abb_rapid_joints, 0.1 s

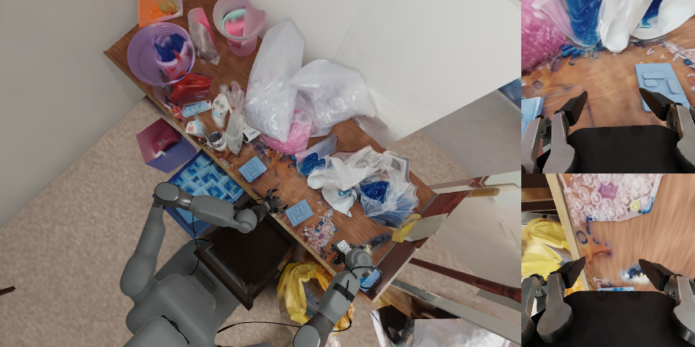R joints 44 61 -107 44 37 -11 -73, 646 -365 73, 3 -11 -99, 100 -7 4, 94. L joints -9 -58 55 -96 -107 22 -55, 647 32 55, 69 -15 -71, -21 -98 0, 88. Camera 504 63 1436, 11 10 -99, 70 -71 1
T_ROB_R: MoveAbsJ [43.7,61.4,-106.9,44.4,36.9,-10.7,-73.2], vmax, fine, tool0;
T_ROB_R: g_MoveTo 94.3;
T_ROB_L: MoveAbsJ [-8.9,-57.9,55.5,-95.8,-107.2,21.6,-55.5], vmax, fine, tool0;
T_ROB_L: g_MoveTo 88.0;

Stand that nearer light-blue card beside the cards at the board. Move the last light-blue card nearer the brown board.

T_ROB_R: MoveAbsJ [43.1,59.7,-103.5,46.2,41.1,-11.0,-71.7], vmax, fine, tool0;
T_ROB_R: g_MoveTo 94.7;
T_ROB_L: MoveAbsJ [-8.9,-54.0,55.4,-97.8,-107.0,21.5,-54.6], vmax, fine, tool0;
T_ROB_L: g_MoveTo 88.9;
